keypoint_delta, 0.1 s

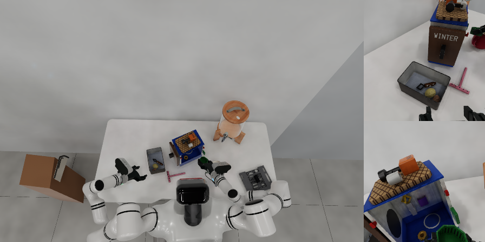R 131 1279 454, -37 55 75, 91 36 19, 48. L -234 1236 373, 47 77 43, 68 0 -74, 62. Camera 1396, 0 87 50, 100 0 0

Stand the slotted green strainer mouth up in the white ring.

R484517501543517509461478497 L500500500500500500500500500
